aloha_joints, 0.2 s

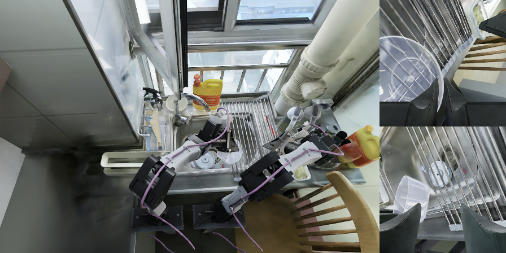R joints -63 103 84 -66 -45 -22, 241 -366 142, 66 27 -70, -39 -68 -63, 49. L joints -41 94 57 0 31 -35, 250 -221 136, 19 -85 -50, -46 -52 72, 6. Camera -114 -4 982, 50 -2 -87, -4 -100 0
[-0.716, 1.633, 1.001, 0.008, 0.542, -0.617, 0.07, -1.102, 1.798, 1.463, -1.152, -0.793, -0.389, 0.56]

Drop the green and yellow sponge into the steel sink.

[-0.813, 1.728, 1.228, -0.130, 0.327, -0.453, 0.00, -1.093, 1.818, 1.502, -1.028, -0.673, -0.496, 0.49]
